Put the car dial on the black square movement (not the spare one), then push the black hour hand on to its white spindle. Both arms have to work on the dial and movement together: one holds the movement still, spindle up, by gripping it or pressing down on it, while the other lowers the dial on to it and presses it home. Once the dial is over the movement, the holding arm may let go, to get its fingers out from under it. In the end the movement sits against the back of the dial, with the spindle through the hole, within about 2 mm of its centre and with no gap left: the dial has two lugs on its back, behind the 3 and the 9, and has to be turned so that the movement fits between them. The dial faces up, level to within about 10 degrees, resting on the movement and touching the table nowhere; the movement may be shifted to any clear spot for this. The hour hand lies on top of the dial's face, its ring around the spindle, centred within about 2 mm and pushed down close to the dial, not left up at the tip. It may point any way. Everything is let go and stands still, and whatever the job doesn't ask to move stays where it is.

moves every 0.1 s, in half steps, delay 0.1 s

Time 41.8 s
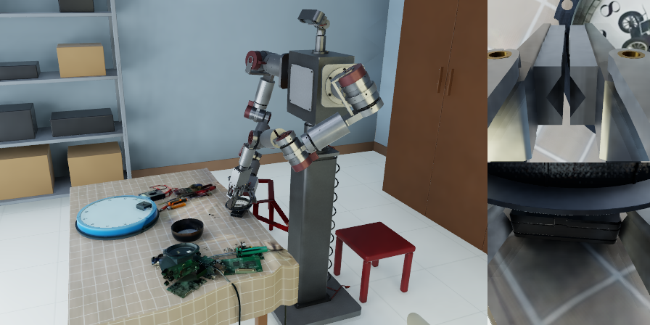C520 R497727710474539412404500528059e530649835 L487715697474594521566501576003e540617623

R500500500500500500515
hold
hold
hold
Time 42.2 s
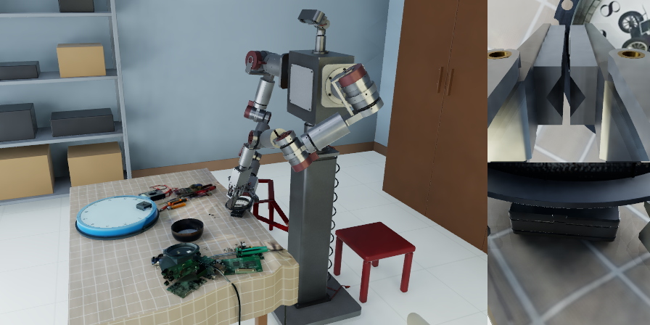C520 R497727710474539412404500528075e531648836 L487715697474594521566501576003e540617623

hold
R502496510
R507492521
R509490527
R508492529
R507492527
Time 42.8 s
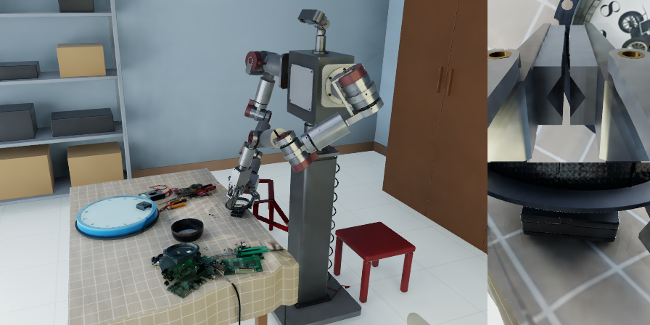C520 R499724713475539411404500527075e532647839 L487715697474594521566501576003e540617623

R507492527
R505492524
R505492524 Le492490497
R506492526 Le492490497
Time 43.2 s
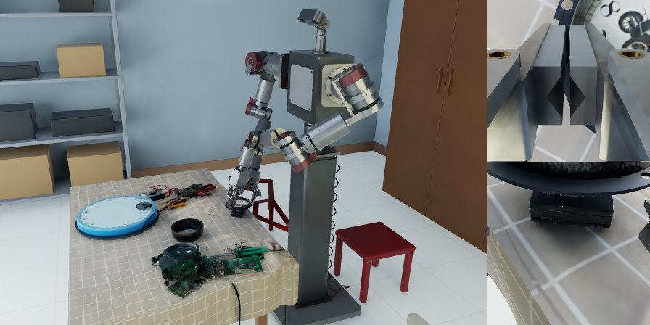C520 R500722718475539411404500527075e533646845 L488716696474594520565501576003e540617623

R508494525 L496498500
R507494523
R507492521
R504494520
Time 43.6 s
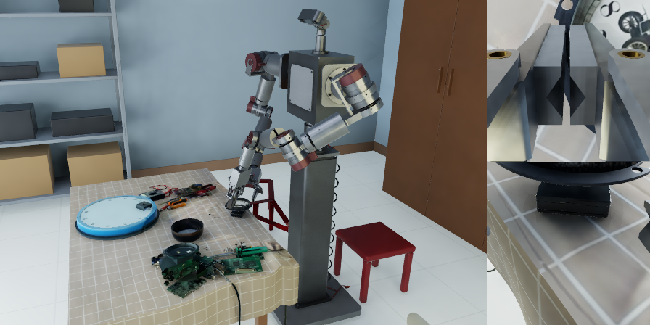C520 R502721722475539411404500527075e534644849 L487715696474594520566502576003e539616623

R502496516
R503496514 L500502500
R503494514 L500506500
R503496514 L500506500
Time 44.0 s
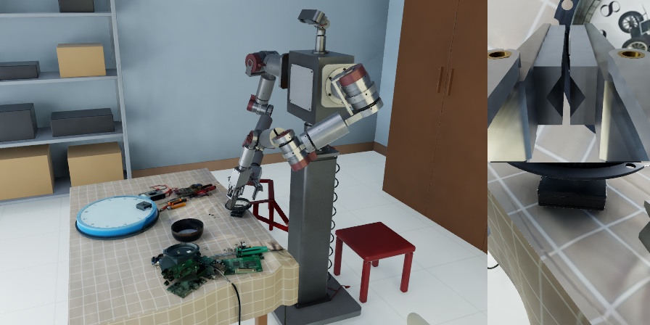C520 R502720725475539411404500527075e535643852 L487716696474594520565502576003e539616623

R503496512 L502506499
R504496509 L502506499
R504498509 L500506500
R501498508 L500504500
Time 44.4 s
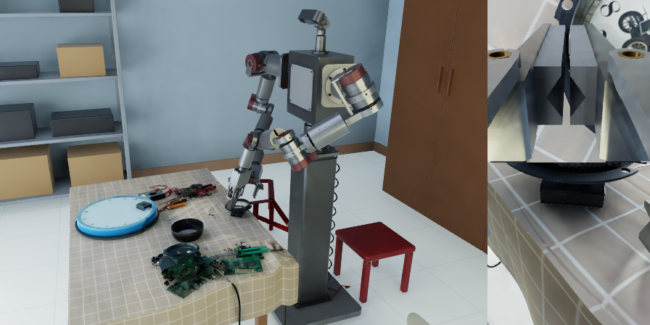C520 R503719728475539411404500527075e535642854 L487717696474594520565502576003e539616624

R501496508 L501504502e493492499
R502498504 L500506500e493492499
L497504499
L500506500
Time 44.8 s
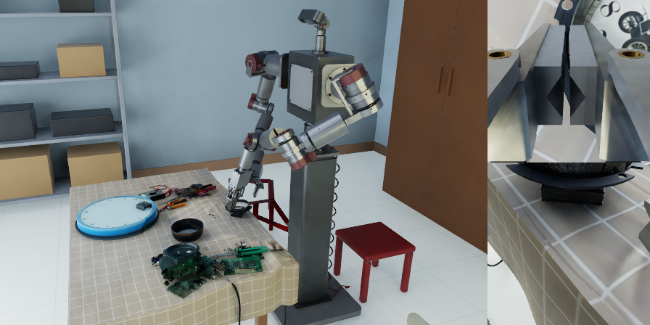C520 R503718729475539411404500527075e536641855 L487718696474594520566502575003e539616624

L500506500
L500506500
L500506500
L502504499
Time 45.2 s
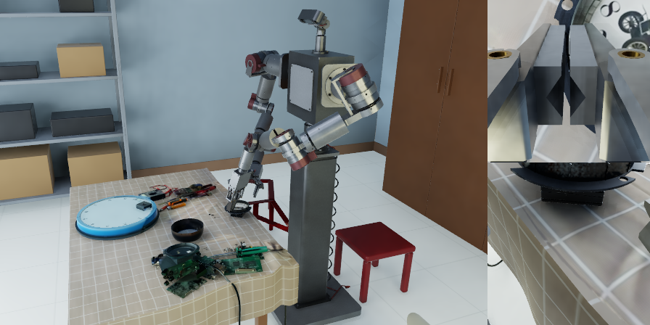C520 R503718729475539411404500527075e536641855 L486719696474594520565502576003e539616624

L502504499
L501506502
L501506502
L503506501
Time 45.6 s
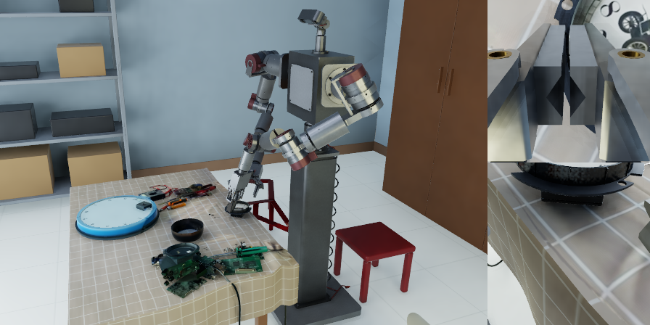C520 R503718729475539411404500527075e536641855 L487720696474594520565502576003e539616625

L502504499
L500504500
L500504500
hold
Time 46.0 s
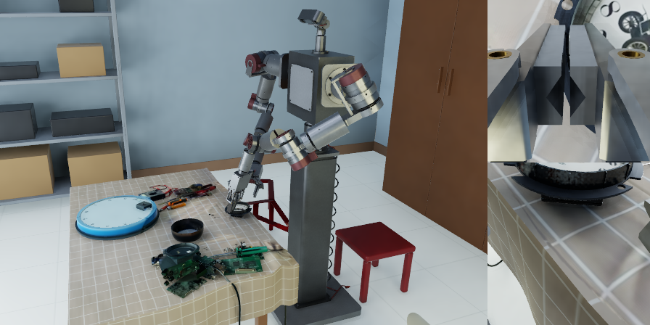C520 R503718729475539411404500527075e536641855 L487720696474594520565502576003e539616625

hold
Le495492498
Le495492498
hold
hold
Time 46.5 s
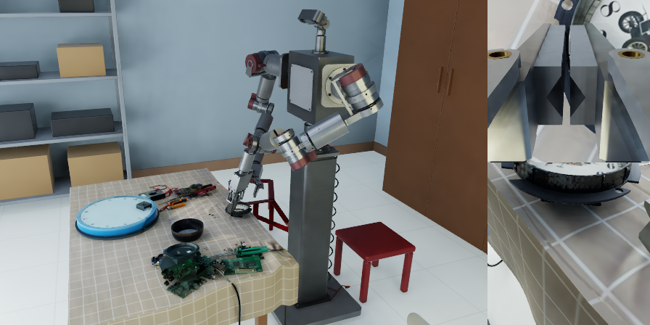C520 R503718729475539411404500527075e536641855 L487721696474594520566502576003e539616625

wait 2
L502502499502498504498
L504500498503498507498
L506502498503500512498
L504502498503500514498
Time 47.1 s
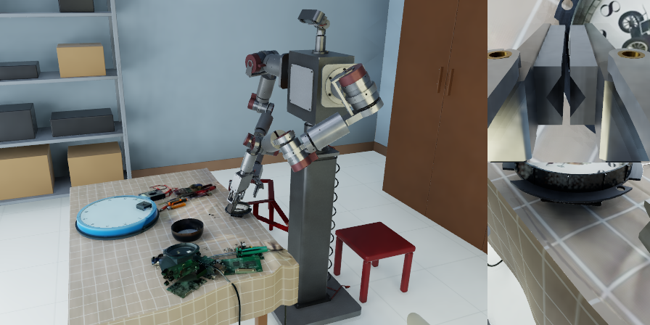C520 R503718729475539411404500527075e536641855 L487720696469593522564504577003e540618622

L506504498505502511498
L504504498504500509498
L502504499
L499502503
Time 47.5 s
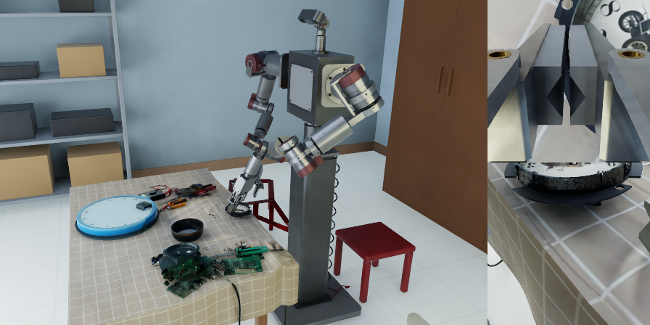C520 R503718729475539411404500527075e536641855 L488721696463590524565506576003e543621619

L497500503
L496500502
L497500503
L497500503
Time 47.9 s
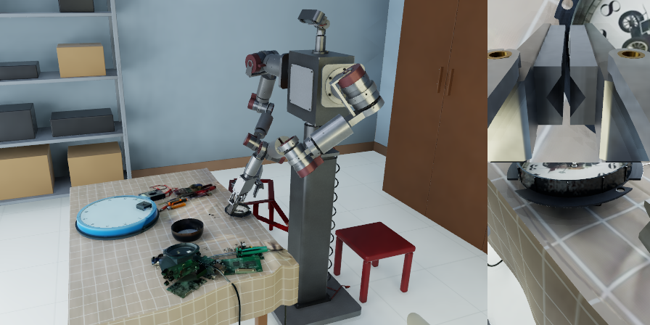C520 R503718729475539411404500527075e536641855 L487722696463590523564506576003e543621619

L499500503
L499502503500500494498
L500502504497500486498
L496500506497498486498
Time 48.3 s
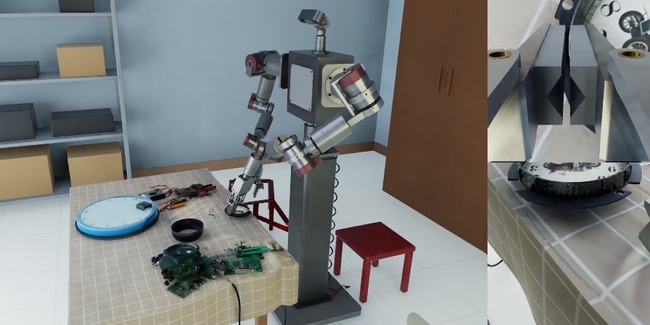C520 R503718729475539411404500527075e536641855 L487722696467592523565505576003e542619621

L497500508497498486498
L498500505499498492498
L500500506
hold
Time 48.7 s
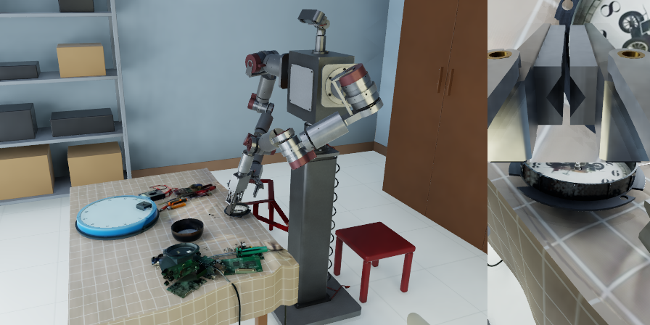C520 R503718729475539411404500527075e536641855 L486723697474594520565501576003e539616627

hold
hold
hold
hold
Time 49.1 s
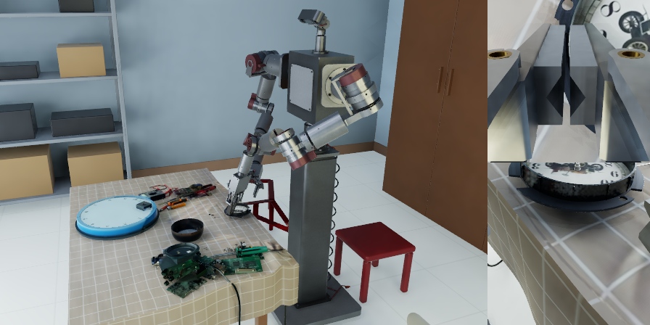C520 R503718729475539411404500527075e536641855 L486723697474594520565501576003e539616627

L501500502
hold
hold
hold
hold
hold
L501500502
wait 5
L500502500
hold
L501502502
hold
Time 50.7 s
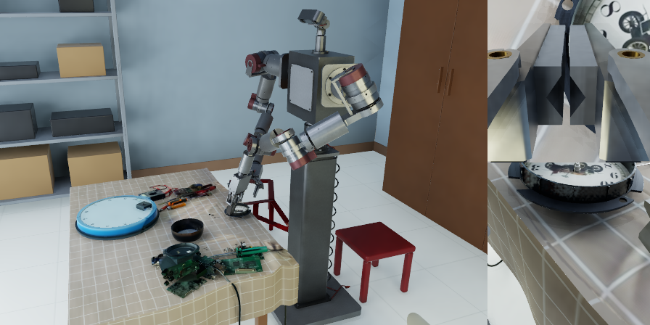C520 R503718729475539411404500527075e536641855 L486723697474594520565501576003e539616627

L500502500
L499504498
L500500500
L500500500
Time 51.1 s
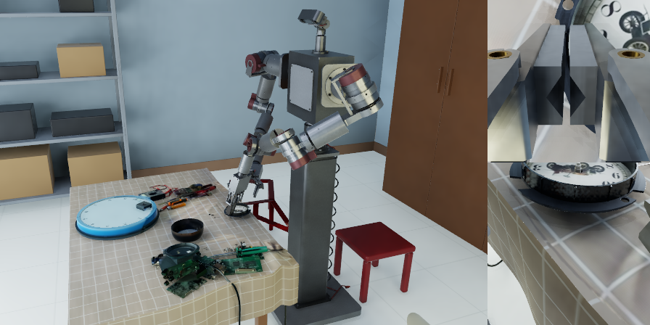C520 R503718729475539411404500527075e536641855 L486723697474594521565502576003e539616627

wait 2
L500500500
L500498500
L499496498
L499496498
L500498500
L498500501
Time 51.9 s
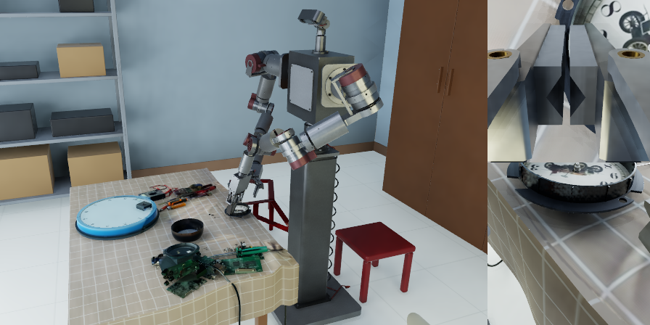C520 R503718729475539411404500527075e536641855 L486723697474594521565501576003e539616627

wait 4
L500500500
L500502500
hold
L500502500
L500504500
hold
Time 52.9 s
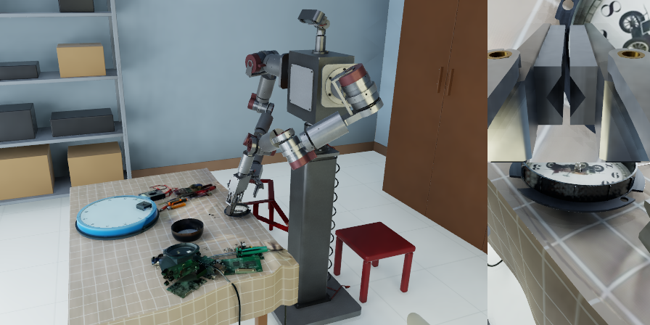C520 R503718729475539411404500527075e536641855 L486723697474594520565502576003e539616627

L500500500
hold
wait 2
R495490498506502498481 L500500500500500500516
R489480494513504495481 L500500500500500500516
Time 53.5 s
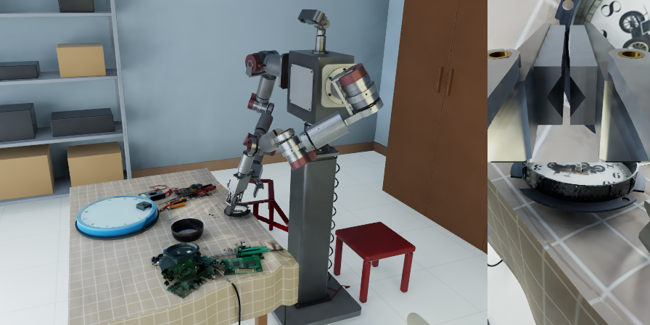C520 R503718729475540412404501528072e534641856 L486723697474594520565502576004e539616627

R486476493516502496488 L500500500500500500513
R482478492516502496500
R485484495508502499500
R484484493508502499500
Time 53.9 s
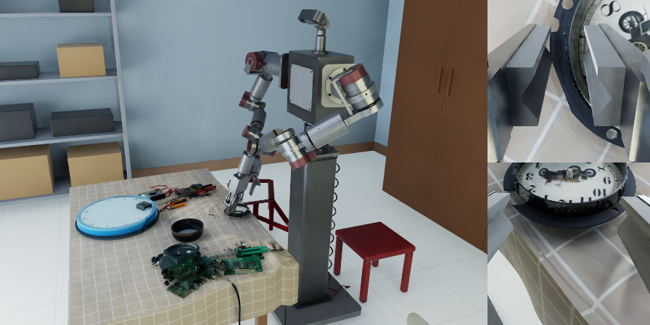C520 R500712726474549417405501530056e521640858 L486723697474594520565501576018e539616627

R488484492513504495500
R482476488515504494500
R479476487516504496500
R485484491507502497500
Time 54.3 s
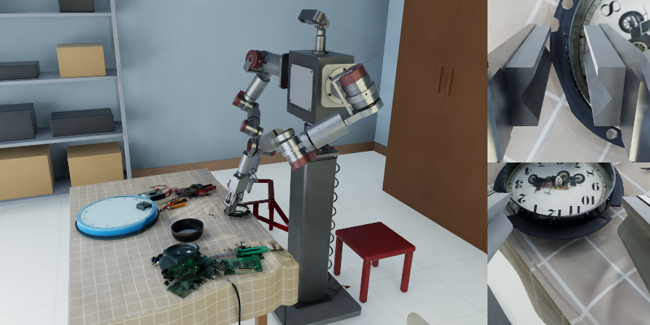C520 R498711726474559423406502533056e513640856 L486723697474594520565501576018e539616627

R487492488506502498500 L500498500
R479500485507502497500
R476498479507502497500 L498498501e491490499
R475496480507502497500 L501496502e491488499
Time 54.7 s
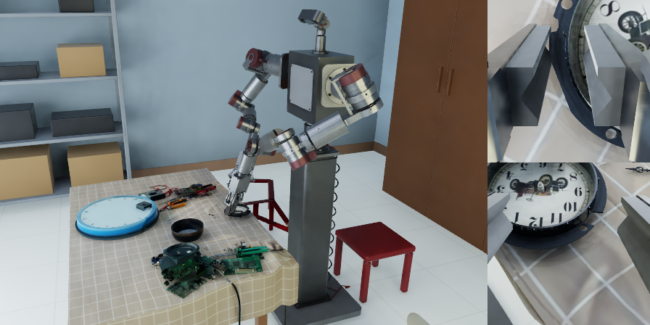C520 R494710724474564428406501535056e507641851 L486723697474594520565501576018e539616627

R477496481507502497500 L497494499
R475496482509502496500e486508465 L499496498
R480496482507502497500e490506470
R482498482505504496500 L500488500
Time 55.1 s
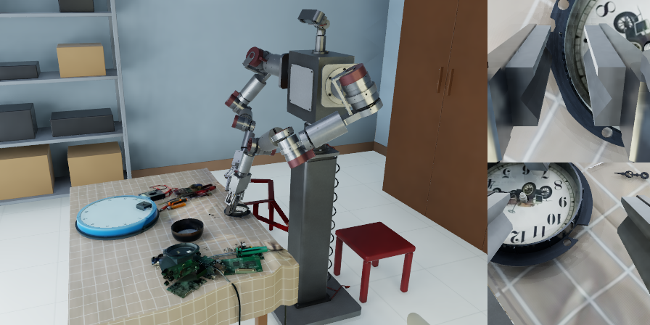C520 R488709721474570433407501536056e502642844 L486723697474594521565501576018e538614627

R478502483507502497500 L500480500
R477502481507502497500 L498478496
R477500481506502498500 L498478496
R477500481506502498500 L499476498
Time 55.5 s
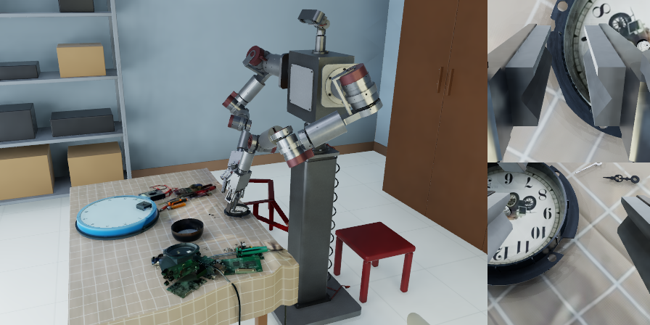C520 R485710718475573437407501538056e498642838 L487719697474594521565501576018e537613625

R477502481506502498500 L499476498
R477500481507502497500 L498476496
R477500481507502497500 L499478498
R477500481506502498500 L501482493
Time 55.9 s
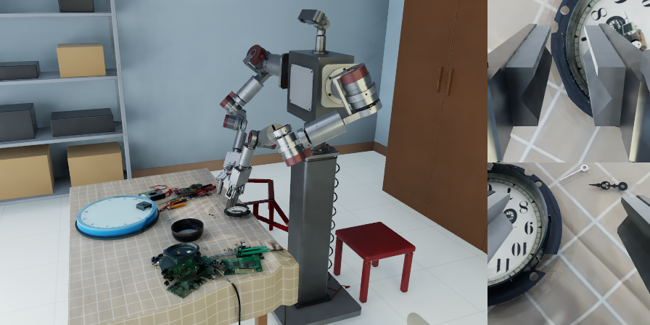C520 R479711714476578442408501540056e494642830 L487714697474594521565501576018e536611623

R477500481506502498500 L505486487
R477502481507502497500 L508488482
R477502481507502497500 L508488482
R478500479506502498500 L508486482
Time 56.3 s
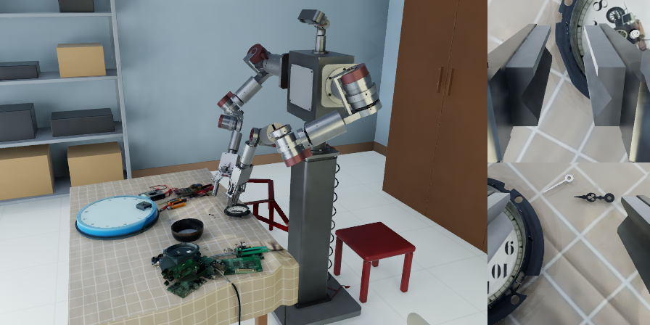C520 R474712711477581447409501541056e491641823 L489711694474594521565501576018e535610619

R479500481506500498500 L508486484
R479500481507500497500 L508488484
R477500481507502497500 L507488484
R480502482506502498500e497496467 L509488479
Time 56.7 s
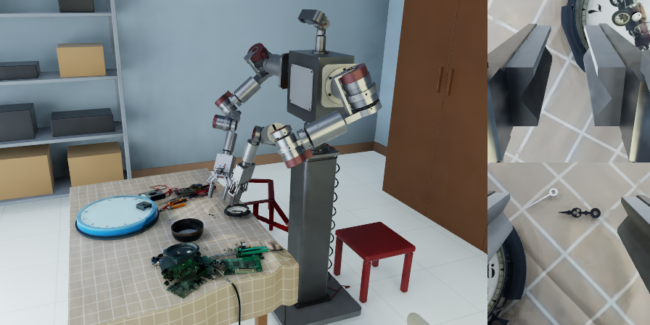C520 R469713708478585452409500542056e488639815 L491709691474594521565501576018e535609614

R482506483504502498500e500496470 L512490476
R485508485506502498500 L512492476
R482506483506502498500 L513490475
R482506483506502498500 L513490475
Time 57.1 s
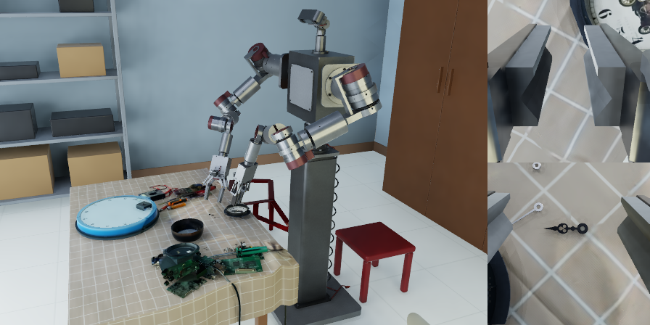C520 R465714705478587455410500544056e487638809 L494706686474594521565501576018e535609609

R483506485506500498500 L512492476
R488502487 L508494484
R495504493 L510494483
R499510498 L512492478
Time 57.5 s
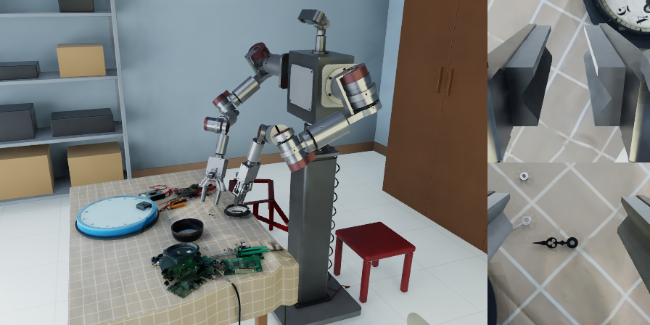C520 R462716703479588458410500544056e486636804 L496705683474594521565501576018e536609603

R500510500 L512490476
R500510500 L512490476
R500512500 L513490475e515508472
R502512499 L513492475e515510474
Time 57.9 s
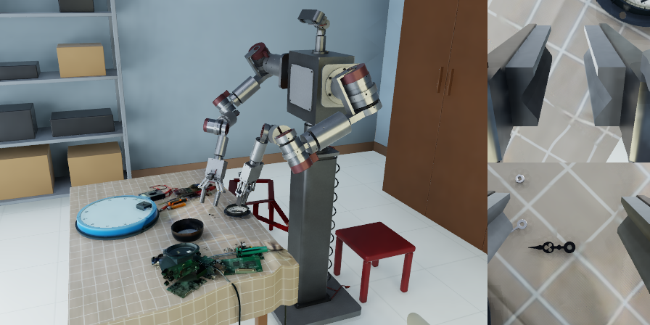C520 R462717702479588457410500544056e486636804 L498703678474594521565501576018e538609599

R502508499 L512496482
L510494483
L511490480
L512490476
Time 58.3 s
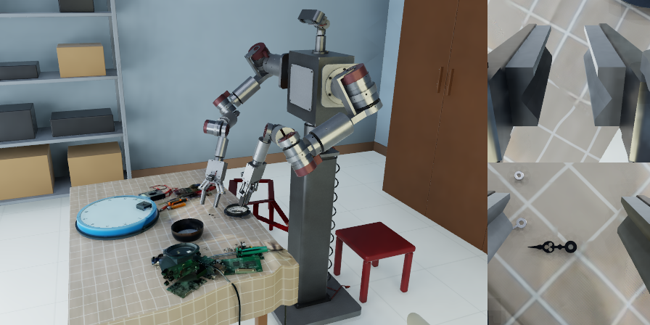C520 R462719702479588457410500544056e487637804 L502701674474594521565501576018e540610594

L513490475
L512492478
L511492480
L509492481
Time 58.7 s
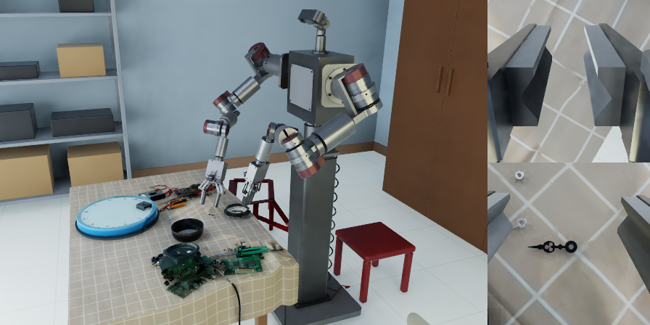C520 R462719702479588457410500544056e487637804 L504699670474594521565501576018e542609589

L508494482
L508494484
L507494486
L506496489
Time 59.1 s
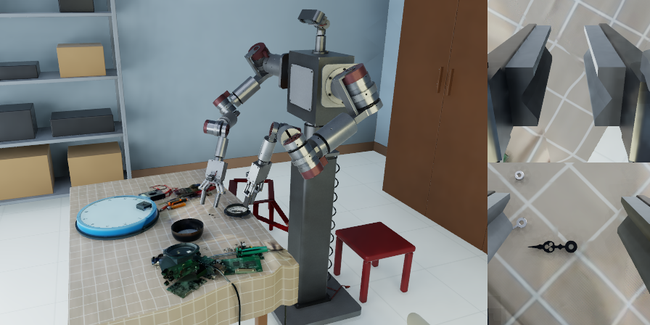C520 R462719702479588457410500544056e487637804 L506698666474594521565501576018e544609586

L506496489
L506496489
L505496491
L503496492e510510494
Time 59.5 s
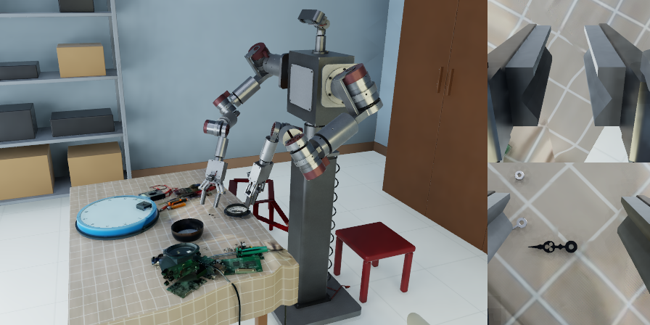C520 R462719702479588457410500544056e487637804 L508698664474594521565501576018e545609584

L503496492e510510494
L506498493
L504498494
L502498495
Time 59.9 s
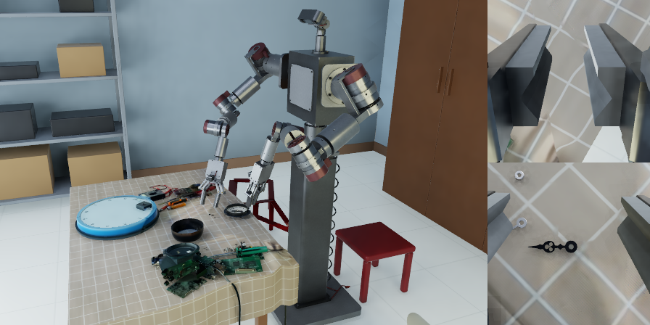C520 R462719702479588457410500544056e487637804 L508697663474594521565501576018e546610583

L503496497
L502496495
L502498495
L500498496
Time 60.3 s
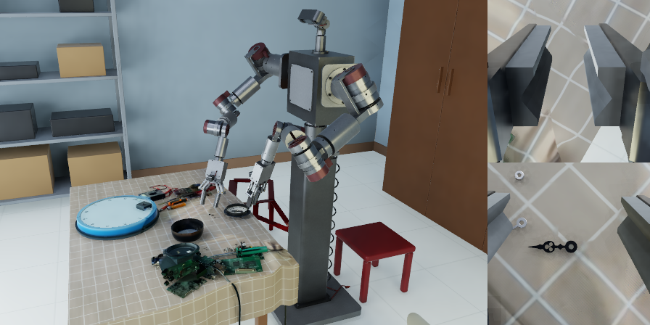C520 R462719702479588457410500544056e487637804 L509697662474594521565501576018e547610582

L501498497
L503498497e510510498
L502498495e512512497
L505498496
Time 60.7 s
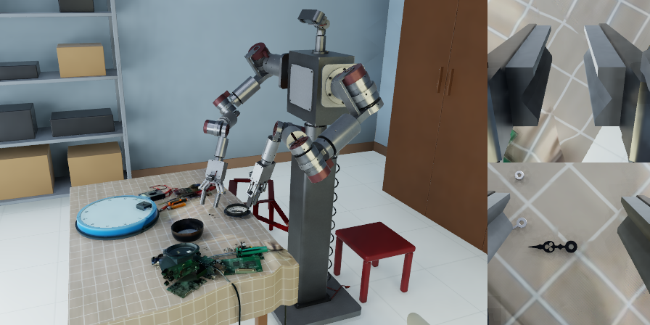C520 R462719702479588457410500544056e487637804 L509696661474594521565501576018e548611581

L503498497
L503498497
L503498497
hold
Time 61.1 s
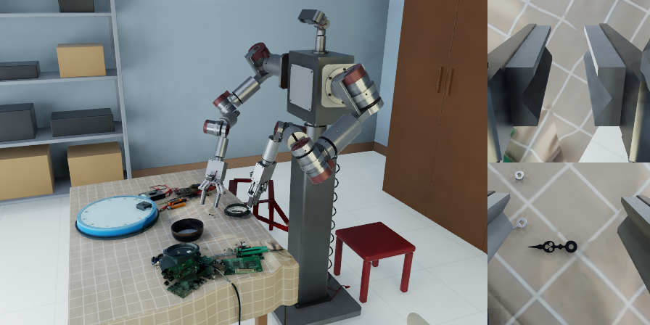C520 R462719702479588457410500544056e487637804 L510696661474594521565501576018e549611581

hold
hold
hold
R503506501502502499460
R504512500503502501460
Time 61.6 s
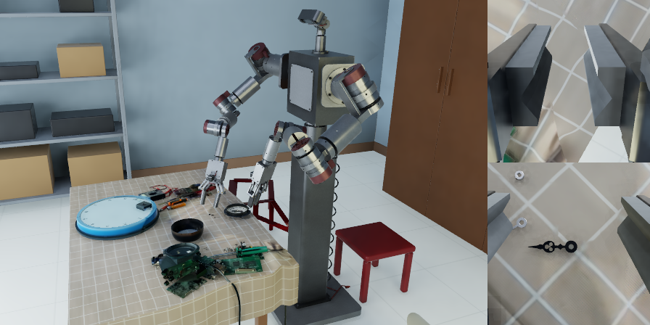C520 R462719702479588458410500544043e487637804 L510696661474594521565501576018e549611581

R507514497501500502464
R506514498500500500483
R504508498
R502506499
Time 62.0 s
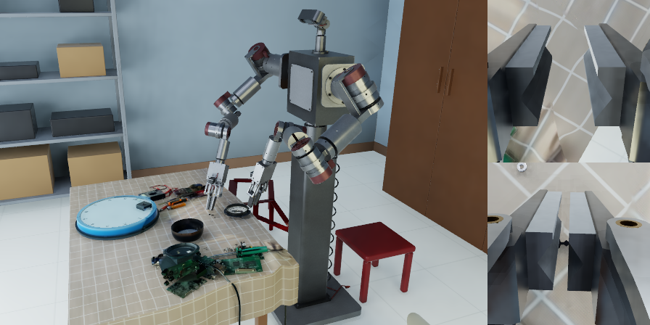C520 R463722702479588458411499545004e488637803 L510696661474594521565501576018e549611581

R501510502
R500510500
R500508500
R502508499
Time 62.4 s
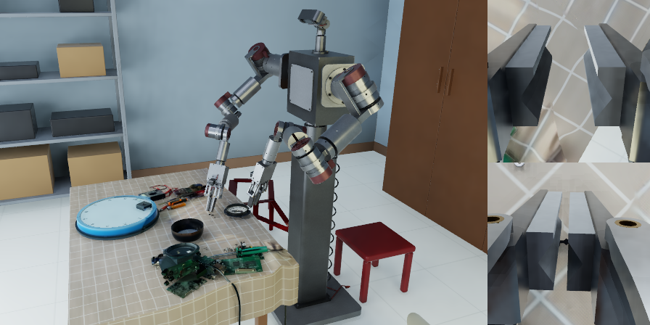C520 R463723702478588458411499545004e489637803 L510696661474594521565501576018e549611581

R500508500
hold
R500502500
R500504500
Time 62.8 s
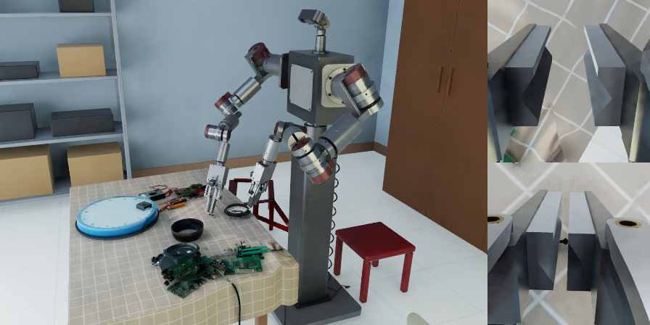C520 R463725702478588458411499545004e489638802 L510696661474594521565501576018e549611581

R500506500
R502504499
R502504499
R500506500
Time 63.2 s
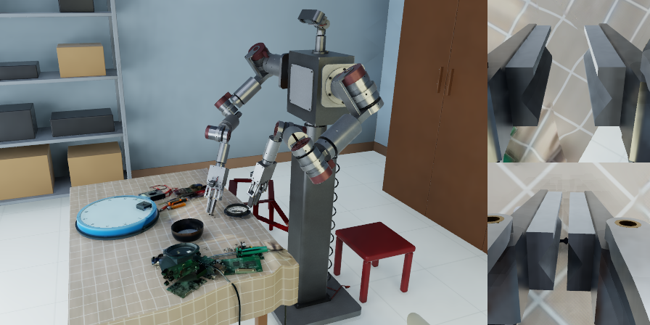C520 R463726702478588458411499545004e489638802 L510696661474594521565501576018e549611581

R500504500
R500504500
R500504500
R500504500
